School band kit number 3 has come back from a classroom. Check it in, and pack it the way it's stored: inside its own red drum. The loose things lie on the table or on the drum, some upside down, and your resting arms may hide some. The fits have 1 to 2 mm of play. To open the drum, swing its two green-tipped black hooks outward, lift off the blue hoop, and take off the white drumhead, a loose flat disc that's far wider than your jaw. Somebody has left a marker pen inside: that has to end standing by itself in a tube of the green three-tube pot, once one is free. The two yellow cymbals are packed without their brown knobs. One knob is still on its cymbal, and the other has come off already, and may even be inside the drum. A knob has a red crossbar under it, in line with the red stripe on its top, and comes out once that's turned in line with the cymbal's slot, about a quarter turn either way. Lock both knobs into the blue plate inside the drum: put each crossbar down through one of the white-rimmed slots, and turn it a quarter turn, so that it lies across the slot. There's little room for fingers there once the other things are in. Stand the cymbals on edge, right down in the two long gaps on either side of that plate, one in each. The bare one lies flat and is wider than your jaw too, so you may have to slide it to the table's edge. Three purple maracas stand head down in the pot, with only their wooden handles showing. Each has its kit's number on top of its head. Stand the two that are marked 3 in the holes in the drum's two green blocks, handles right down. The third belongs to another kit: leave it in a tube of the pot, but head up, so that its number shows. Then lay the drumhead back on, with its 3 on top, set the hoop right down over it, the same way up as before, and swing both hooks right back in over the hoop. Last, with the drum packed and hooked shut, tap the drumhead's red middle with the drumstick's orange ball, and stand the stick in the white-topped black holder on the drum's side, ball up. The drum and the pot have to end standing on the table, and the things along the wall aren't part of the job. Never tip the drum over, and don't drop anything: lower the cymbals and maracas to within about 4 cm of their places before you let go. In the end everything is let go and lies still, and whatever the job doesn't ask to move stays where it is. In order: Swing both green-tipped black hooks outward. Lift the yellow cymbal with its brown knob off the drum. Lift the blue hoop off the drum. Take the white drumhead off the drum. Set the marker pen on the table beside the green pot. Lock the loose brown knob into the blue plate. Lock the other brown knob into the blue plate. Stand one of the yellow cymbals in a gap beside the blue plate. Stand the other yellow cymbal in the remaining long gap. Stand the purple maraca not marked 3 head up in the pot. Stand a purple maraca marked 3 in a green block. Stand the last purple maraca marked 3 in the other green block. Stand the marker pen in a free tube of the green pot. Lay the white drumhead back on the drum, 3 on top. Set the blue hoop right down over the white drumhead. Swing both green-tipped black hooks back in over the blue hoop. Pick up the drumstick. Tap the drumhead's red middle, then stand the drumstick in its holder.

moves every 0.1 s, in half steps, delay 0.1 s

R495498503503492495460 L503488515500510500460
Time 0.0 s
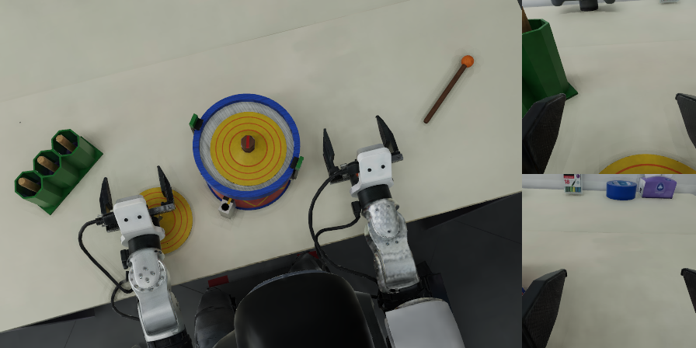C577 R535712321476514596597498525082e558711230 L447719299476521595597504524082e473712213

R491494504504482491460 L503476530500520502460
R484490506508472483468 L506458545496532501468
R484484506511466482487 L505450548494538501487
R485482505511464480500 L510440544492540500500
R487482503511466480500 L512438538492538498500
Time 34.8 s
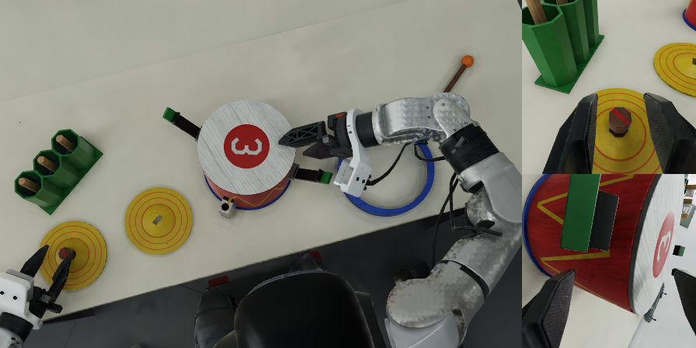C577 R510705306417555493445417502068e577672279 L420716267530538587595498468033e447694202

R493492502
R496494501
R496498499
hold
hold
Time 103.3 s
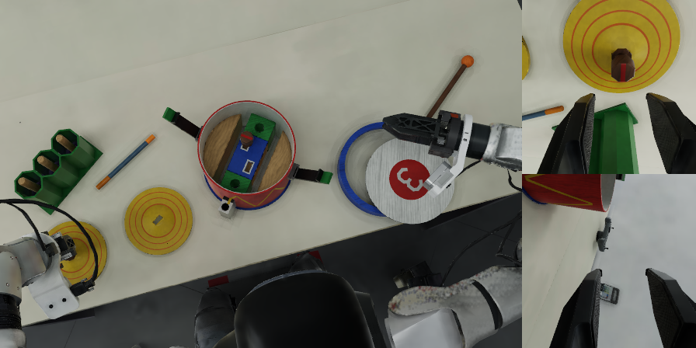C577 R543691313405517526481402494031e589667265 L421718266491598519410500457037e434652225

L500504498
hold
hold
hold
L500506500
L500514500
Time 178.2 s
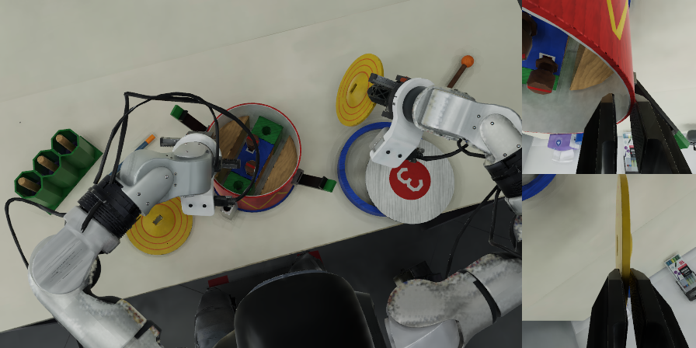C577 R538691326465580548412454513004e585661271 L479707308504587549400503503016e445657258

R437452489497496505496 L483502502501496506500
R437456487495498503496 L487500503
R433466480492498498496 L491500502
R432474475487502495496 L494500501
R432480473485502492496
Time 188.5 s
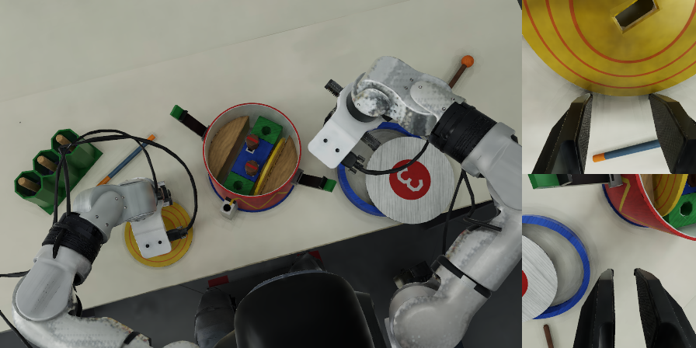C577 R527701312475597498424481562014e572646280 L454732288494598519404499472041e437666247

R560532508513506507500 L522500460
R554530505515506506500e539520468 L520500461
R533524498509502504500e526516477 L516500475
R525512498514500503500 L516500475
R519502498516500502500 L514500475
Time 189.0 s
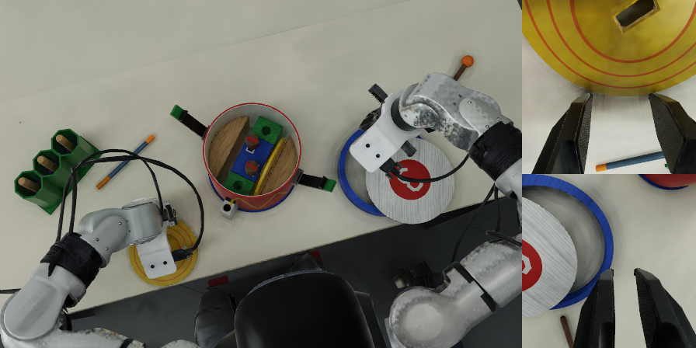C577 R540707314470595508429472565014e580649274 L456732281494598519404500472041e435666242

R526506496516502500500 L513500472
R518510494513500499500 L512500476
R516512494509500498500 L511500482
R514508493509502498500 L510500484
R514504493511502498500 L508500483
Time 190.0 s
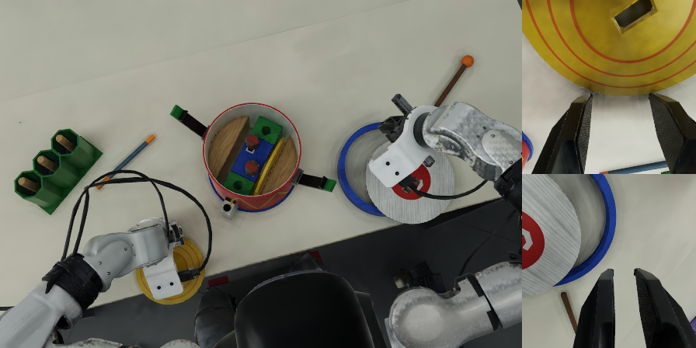C577 R546705314470591528431459559014e586649264 L459732274495598519404501472041e434665237

R499506496 L503502497
R499506496 L503502497
R499506496 L503502497
R499506496 L503502497
R499504498
hold
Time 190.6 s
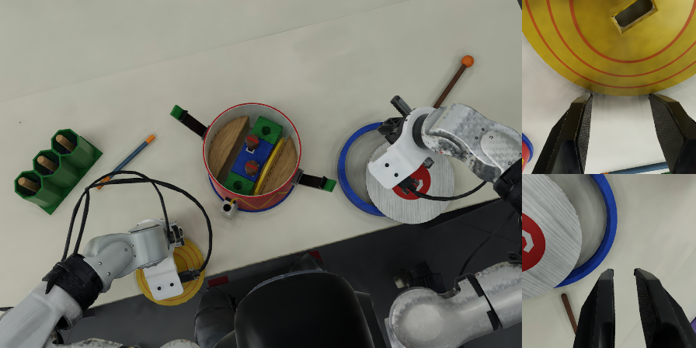C577 R546706314470591527431459559014e586649264 L459732273495598519404501472041e433665237

hold
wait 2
L499492504
L498484508
L496472507502500499500
L493464504503496495500
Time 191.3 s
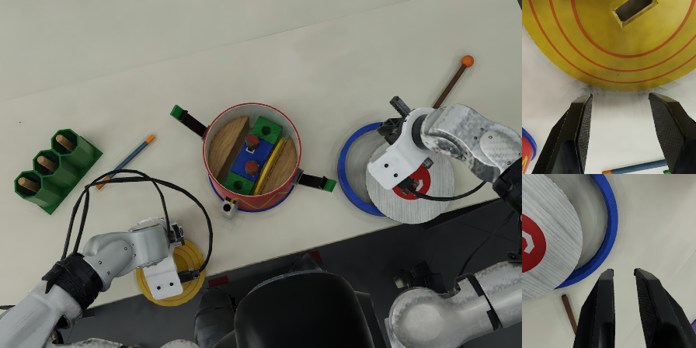C577 R546706314470591527430459559014e586649265 L459731274495598519404501473041e433664236

L491462496510494484492
L493466488516494475492
L490474481520490468495
L493480480525490465500
L491484477525488463500
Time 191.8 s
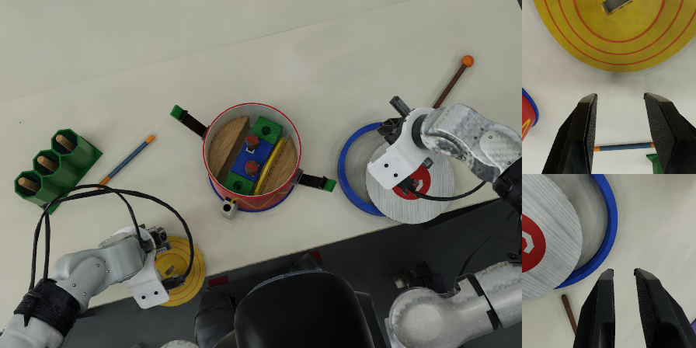C577 R546706314470591527430459559014e586649265 L456724271508596528407517467034e433657226

L492486475527488463500
L491492469525488463500
L490494463523486462500
L491496459523482464500
L490498456523480464500
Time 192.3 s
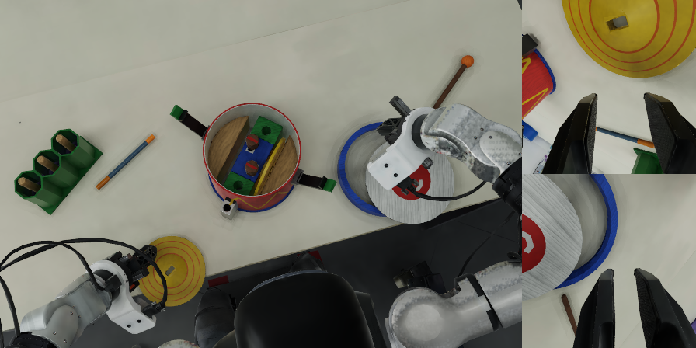C577 R546706314470591527430459559014e586649265 L454721264529583547420548465034e437650214

L488500454523478464500
L489502450521478466500
L486504447520474468500
L488506446518474467500
L489508444518472469500
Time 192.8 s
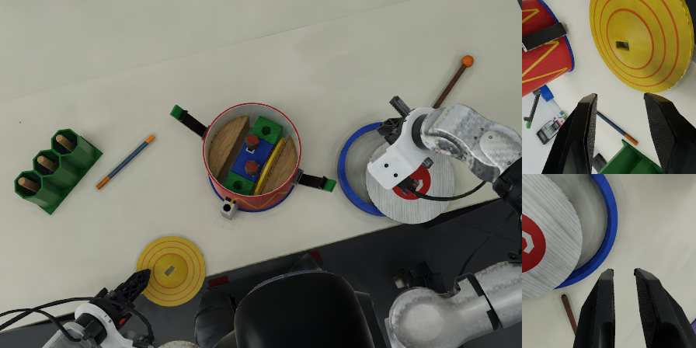C577 R546706314470591527430459559014e586649265 L454721255542563565442574465034e438649212

L491510444518470469500
L493512445517466471500
L493514443517466473500
L495516445514464477500
L496516448513464480500
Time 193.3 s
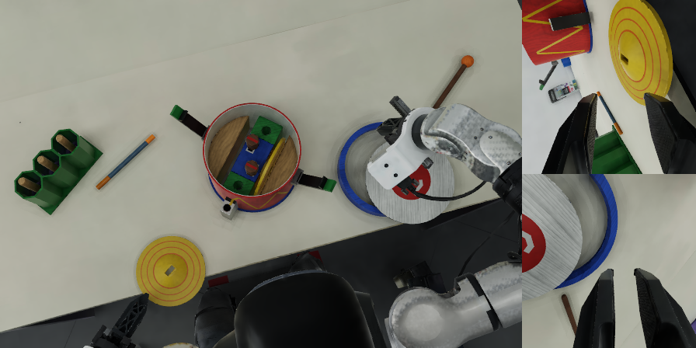C577 R546706314470591527430459559014e586649265 L456722247541539583471591471034e434658215

L501516455514462483500
L504518458516462485500
L510520467517462488500e519558437
L512514484523462491500
L514508512526468496500
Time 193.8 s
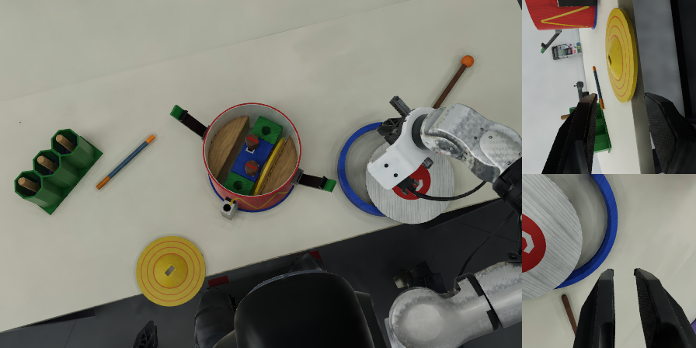C577 R546706314470591527430459559014e586649265 L459727238520524595494597477034e435674210

L514508512521474499500
L514508503512480501500
L514510495506486499500
L513508491502490500500
L514510491502490499500
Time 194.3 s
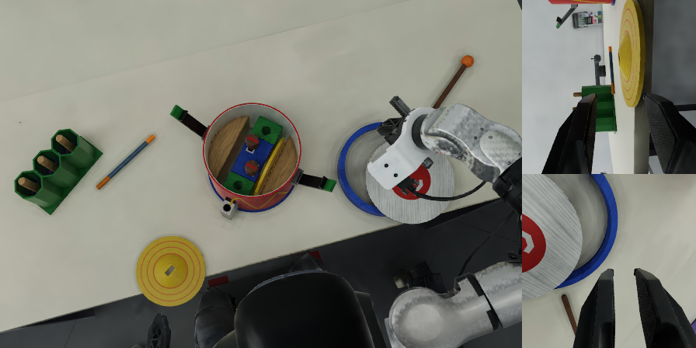C577 R546706314470591527430459559014e586649265 L462729242501508600499600492034e441683201

L519510490502490499500e528516468
L520510493502490499500e531516466
L514506491
L510504492
L510506486
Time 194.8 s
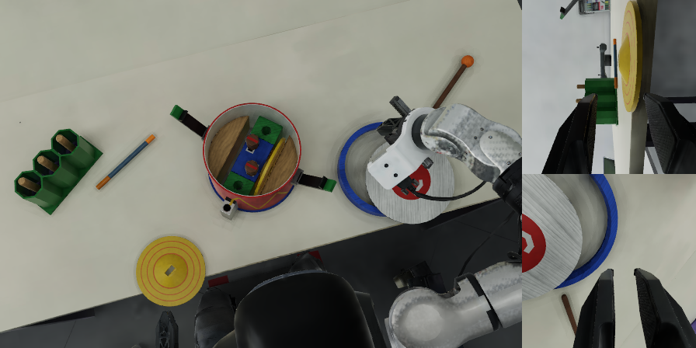C577 R546706314470591527430459559014e586649265 L464730243493503600500600497034e446687197

L510506484495504497500
L510506484495504497500
L512506484495502497500
L510504486495502497500
L506502491
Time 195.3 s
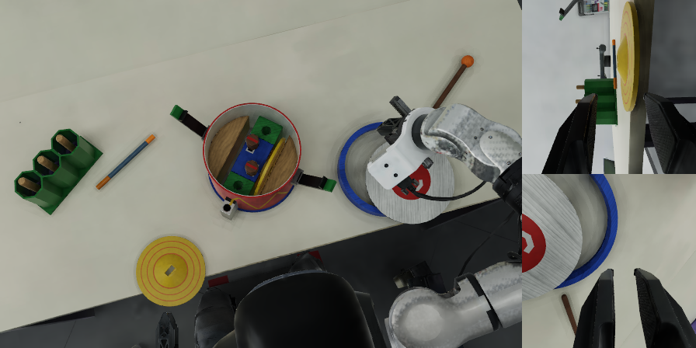C577 R546706314470591527430459559014e586649265 L464730242493504600500600496034e446687197

L503500495
hold
hold
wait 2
L502502511
L504504519
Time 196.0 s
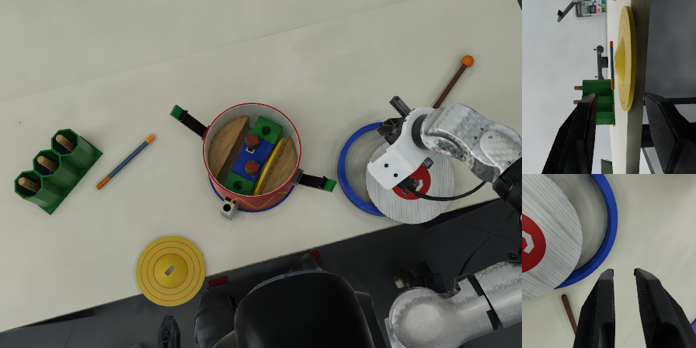C577 R546706314470591527430459559014e586649265 L465730241494505600501600495034e446687196

L503506530
L504506534e509508496
L502504533e510506492
L498500533
L496498526
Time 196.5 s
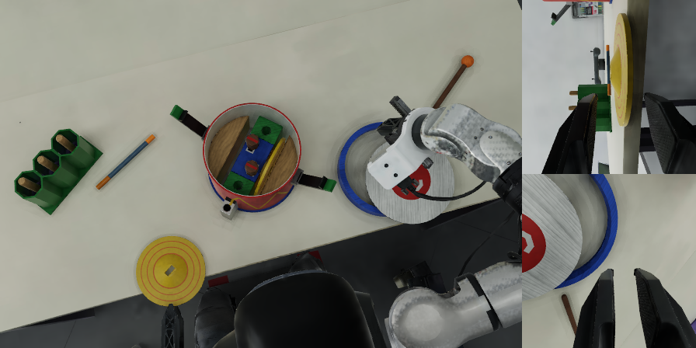C577 R546706314470591527430459559014e586649265 L466732246494507600501600493034e447688196

L497498514
L498498508
L498498508
L499500506502500500466
L497498505502498500466
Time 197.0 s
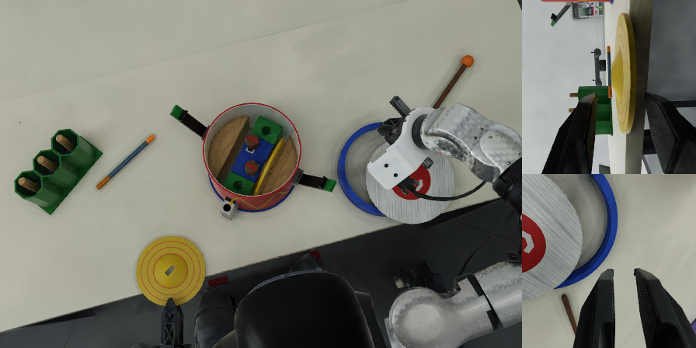C577 R546706314470591527430459559014e586649265 L466732248494506600501600494027e447688196

L497498503502500500480
L497500503
hold
hold
L500486500
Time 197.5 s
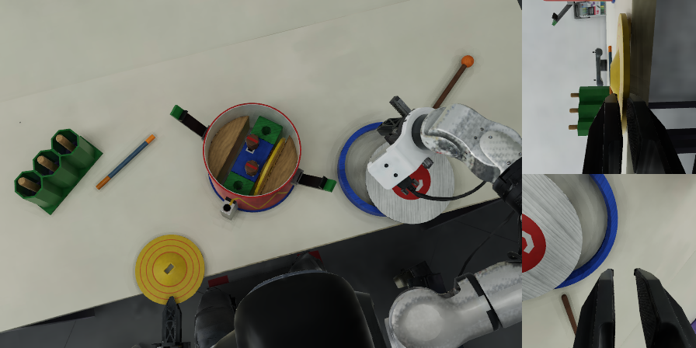C577 R546706314470591527430459559014e586649265 L465731249494506600501600494004e446688196

L500470500
L500456500
L501454502e494468484
L501468502e499480485
L502480507
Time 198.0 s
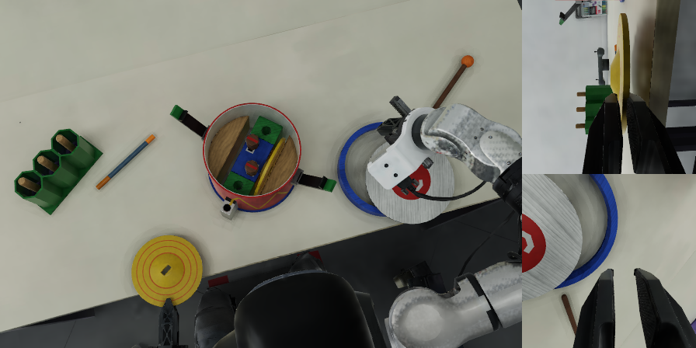C577 R546706314470591527430459559014e586649265 L465726248494507600501600493004e445684195

L501492506
L501496502
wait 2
L485484521503506503496
L469470542507512506496
L458450570508520508496
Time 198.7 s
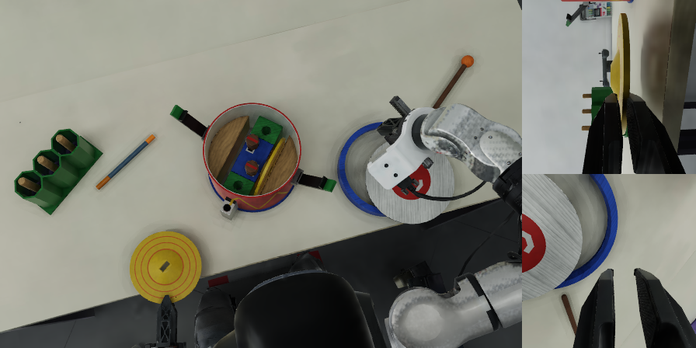C577 R546706314470591527430459559014e586649265 L464723250497505600499600495004e444681196

L457440584510524509496
L467428593511528515496
L477424595512526519496
L496420596511526523496
L506418594512526528496
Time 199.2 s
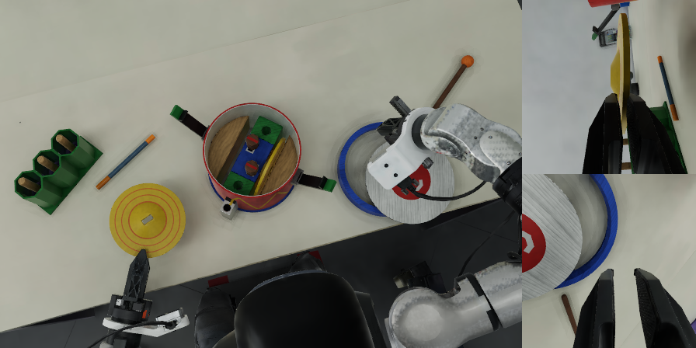C577 R546706314470591527430459559014e586649265 L457709268518500598485599503004e435668207

L520422587511524531496
L528424581510522535496
L538428573510522537496
L541430568509522541496
L543436560509520541496
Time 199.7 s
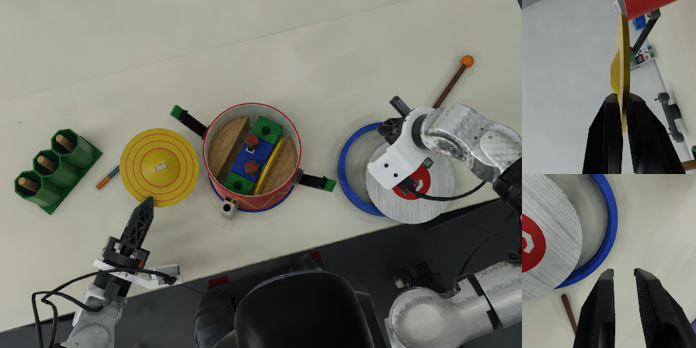C577 R546706314470591527430459559014e586649265 L462695285536502593463592512004e434659215

L545438554508520543496
L544444548506518545496
L543448543506518545496
L540454538504518544496
L539456536504516544496
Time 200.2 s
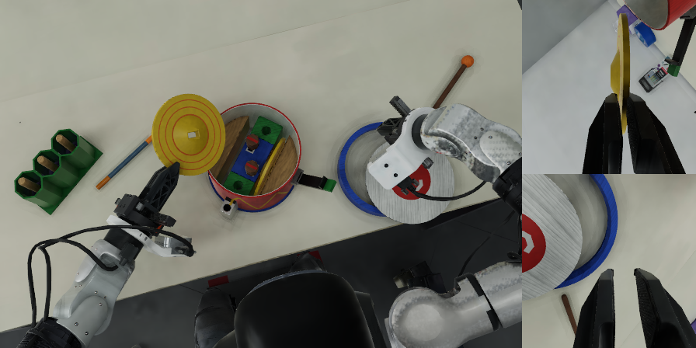C577 R546706314470591527430459559014e586649265 L472686294548514587440577521004e434658218

L531462532501514548496
L528466527501514548496
L523472522499512547496
L520476521497512545496
L517482516496510544496
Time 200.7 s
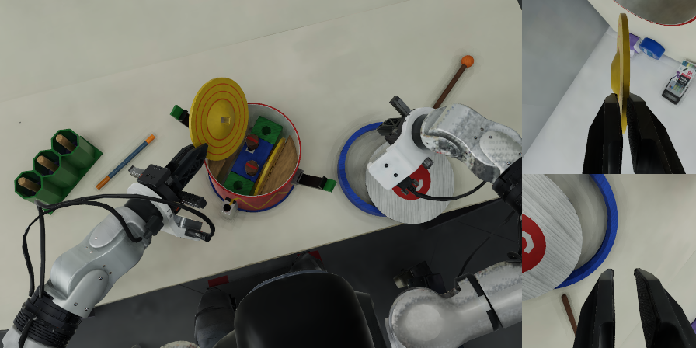C577 R546706314470591527430459559014e586649265 L481680299552532579421553530004e432663226

L513486513494510544496
L508490510494510542496
L508490508492510541496
L505492505493510539496
L505492503493510539496
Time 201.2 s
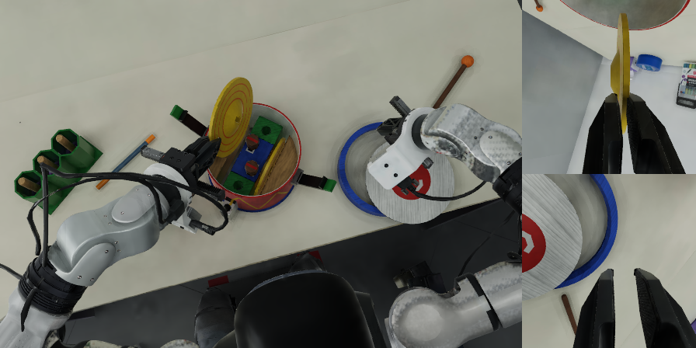C577 R546706314470591527430459559014e586649265 L484680301545553572411525538004e434661238

L500500502491508539496
L502504500489510536496
L500516500485506527496
L501520504487504520496
L501516506489502512496
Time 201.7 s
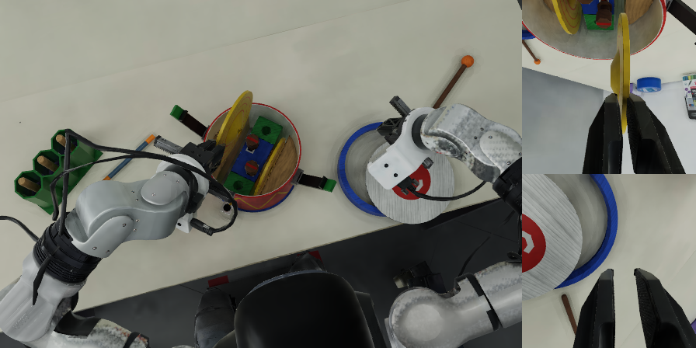C577 R546706314470591527430459559014e586649265 L485685300533572561410504544004e438657248

L502498507497500505496
L502492511500498502496
L505490512502498500496
L508492510500500498496
L505492512502500499496
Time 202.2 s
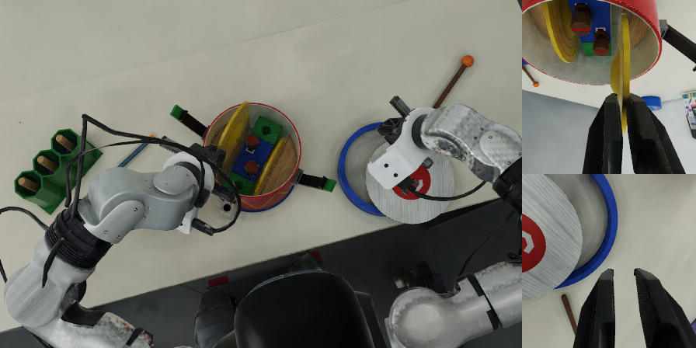C577 R546706314470591527430459559014e586649265 L485690300529578555411502545004e440658251

L505490512502500499496
L505492512500500500496
L505488512
L505482512
L505474512507498496496
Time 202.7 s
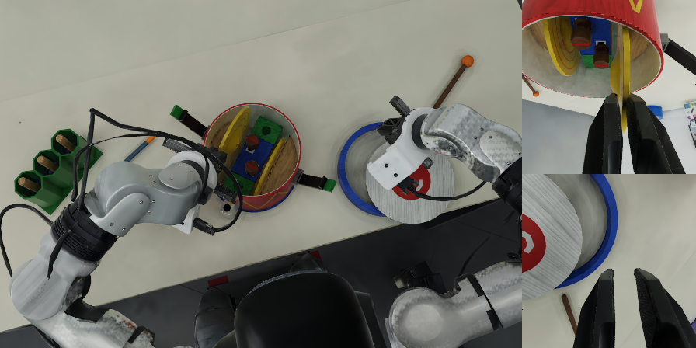C577 R546706314470591527430459559014e586649265 L485694300527581552411502545004e441658252

L507474512507498496496
L507474512507498496496
L507474512507500496496
L506478508507500496496
L505484505
L503490503
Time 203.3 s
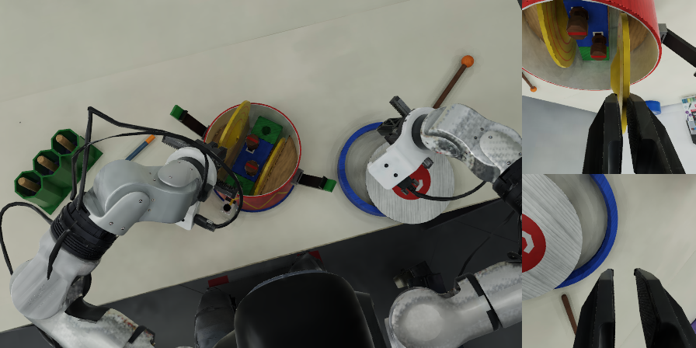C577 R546706314470591527430459559014e586649265 L485691301528580554410501544004e441658253

L502494500
hold
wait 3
L500502500
L499504498500498502496
L499508498498496501496
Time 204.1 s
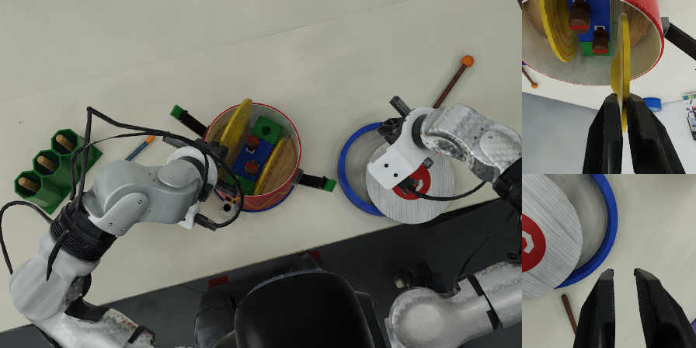C577 R546706314470591527430459559014e586649265 L485690301528579555410501545004e441658253

L499512496
L499522496493496502496
L501530496491498504496
L500542498486498507496
L500550502484498508496
